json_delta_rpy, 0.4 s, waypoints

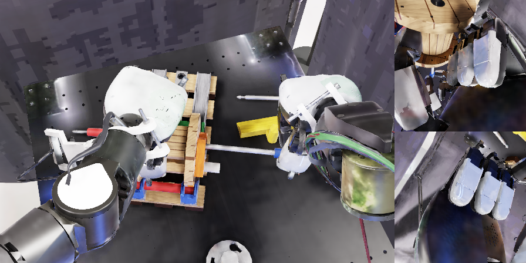R 419 -128 110, 11 50 -86, -91 39 11, 11, tips 33 88 68, 33 51 73, 25 75 6, 39 75 -6, 52 74 -22. L 489 38 116, 6 -29 -96, 90 -39 17, 45, tips 22 -103 71, 21 -32 73, 23 -72 9, 39 -70 -3, 56 -67 -12. Camera 171 74 698, 47 -14 -87, -29 -96 0

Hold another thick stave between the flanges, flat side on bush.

{"right": {"position": {"x": 5.2, "y": 13.8, "z": 0.8}, "rotation": {"roll": 0.2, "pitch": -0.3, "yaw": 0.0}, "grip": 0.00, "thumb": {"thumb_x": 0.0, "thumb_y": 0.2, "thumb_z": 0.1}, "index": {"index_x": 0.0, "index_y": -0.2, "index_z": 0.1}}, "left": {"grip": 0.00, "thumb": {"thumb_x": -0.1, "thumb_y": -0.9, "thumb_z": 0.1}, "index": {"index_x": -0.1, "index_y": 0.7, "index_z": 0.2}, "middle": {"middle_x": 0.0, "middle_y": 0.0, "middle_z": 0.1}}}
